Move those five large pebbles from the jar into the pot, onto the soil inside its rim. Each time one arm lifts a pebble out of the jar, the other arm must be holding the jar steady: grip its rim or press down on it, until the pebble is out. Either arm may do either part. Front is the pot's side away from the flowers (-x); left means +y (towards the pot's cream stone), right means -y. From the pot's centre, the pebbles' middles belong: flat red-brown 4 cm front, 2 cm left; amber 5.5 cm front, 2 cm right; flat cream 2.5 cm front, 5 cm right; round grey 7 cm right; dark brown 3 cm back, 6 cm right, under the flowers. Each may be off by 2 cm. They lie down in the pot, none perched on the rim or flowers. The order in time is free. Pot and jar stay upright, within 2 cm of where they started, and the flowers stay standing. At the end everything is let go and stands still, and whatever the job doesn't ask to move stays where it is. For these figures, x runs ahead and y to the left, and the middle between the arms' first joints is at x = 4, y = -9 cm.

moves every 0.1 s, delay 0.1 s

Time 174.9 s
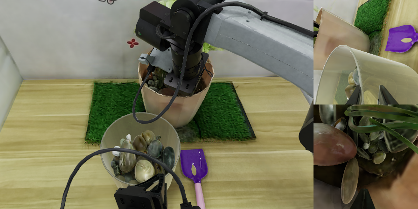C552 R522602344515593534541463583000 L505605283540542581526580445018

R503493498498492501500 L498501503502499503500
R502492498497492501500 L497501503502499503500
R501493498497492501500 L498501503502499503500
R501494499497492501500 L498501502502499503500
R502494499498492502500 L498501503502499503500
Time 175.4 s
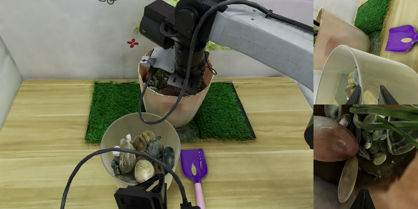C552 R522602344513593533534464587000 L505605283540542581526580445018

R501494498498492502500 L498501502502499502500
R502493498497492501500 L498501502502499502500
R501493498497492501500 L498501503502499503500
R501494498497492501500 L498501503502499503500
R501494498498492502500 L498501503502499503500
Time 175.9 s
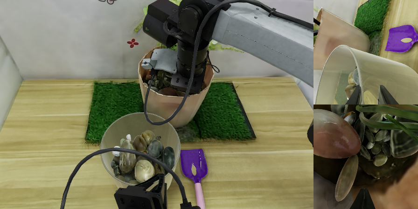C552 R523603344511594531524467591000 L505605283540542581526580445018

R500494497498492502500 L498501502502499503500
R501494497497492502500 L498501502502499503500
R500494498497492501500 L498501502502499502500
R500495498497492501500 L498501502502499502500
R500495498498492501500 L498501503502499502500
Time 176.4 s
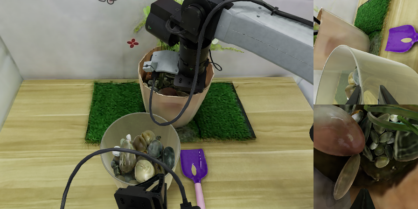C552 R523603344510595530515469594000 L505605283540542581526580445018

R500495498497492502500 L498501503502499502500
R500496498497492502500 L497501503502499503500
R500496498497492502500 L497501503502499503500
R499496497497492501500 L498501502502499503500
R499497497497492501500 L498501502502499502500
